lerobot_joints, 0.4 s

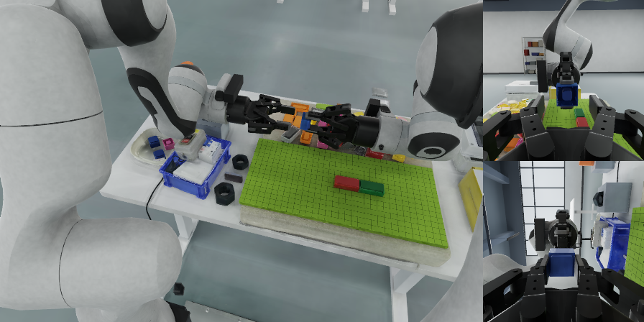R joints 20 29 -23 -124 94 80 -106, 515 -11 164, 0 100 0, 0 0 -100, 30. L joints 18 28 -12 -124 -81 90 105, 516 51 165, 0 -100 1, -100 0 0, 56. Camera -115 2 679, 65 18 -74, 26 -96 0
{"right_j1.pos": 19.5, "right_j2.pos": 28.7, "right_j3.pos": -23.0, "right_j4.pos": -124.4, "right_j5.pos": 94.4, "right_j6.pos": 80.0, "right_j7.pos": -105.8, "right_grip.pos": 35, "left_j1.pos": 17.9, "left_j2.pos": 27.6, "left_j3.pos": -11.7, "left_j4.pos": -123.7, "left_j5.pos": -81.1, "left_j6.pos": 90.4, "left_j7.pos": 105.3, "left_grip.pos": 66}

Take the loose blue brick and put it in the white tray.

{"right_j1.pos": 19.5, "right_j2.pos": 28.7, "right_j3.pos": -23.0, "right_j4.pos": -124.4, "right_j5.pos": 94.4, "right_j6.pos": 80.0, "right_j7.pos": -105.8, "right_grip.pos": 0, "left_j1.pos": 16.0, "left_j2.pos": 27.0, "left_j3.pos": -13.8, "left_j4.pos": -124.8, "left_j5.pos": -83.9, "left_j6.pos": 93.5, "left_j7.pos": 105.5, "left_grip.pos": 66}
